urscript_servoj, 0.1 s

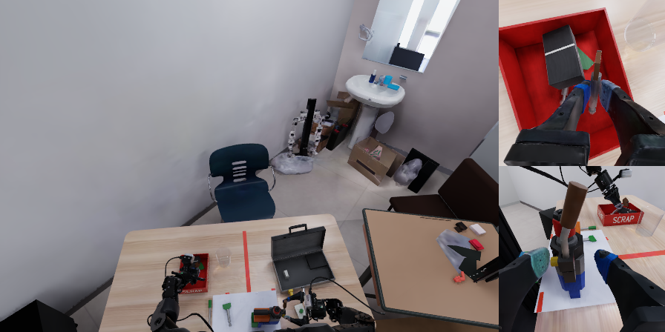R joints 20 56 -74 58 0 34 78, 175 -127 156, 10 99 -8, 99 -10 -5, 49. L joints -37 -37 51 35 -58 -30 18, 392 250 64, 56 -34 -75, -33 -93 18, 10. Camera -103 26 1256, 70 -5 -71, -8 -100 -1
servoj([0.3461, 0.9817, -1.2853, 1.0189, 0.0078, 0.5868, 1.3697]) # right
rq_move(121) # right
servoj([-0.6502, -0.6512, 0.8933, 0.6111, -1.0126, -0.5299, 0.3167]) # left
rq_move(228) # left

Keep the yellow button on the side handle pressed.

servoj([0.3392, 0.9757, -1.2917, 1.0132, -0.0007, 0.5781, 1.3352]) # right
rq_move(119) # right
servoj([-0.6598, -0.6264, 0.9025, 0.5578, -1.0001, -0.5420, 0.2953]) # left
rq_move(255) # left
